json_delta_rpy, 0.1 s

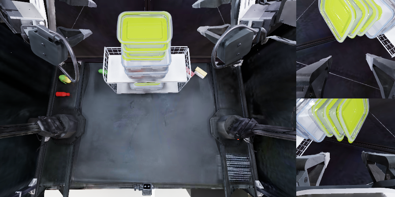R 269 -133 505, 49 67 -56, 34 44 83, 56. L 261 145 508, 49 -65 -58, -36 46 -81, 60. Camera -3 -3 771, 22 0 -97, 0 -100 0

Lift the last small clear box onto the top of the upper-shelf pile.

{"done": true}
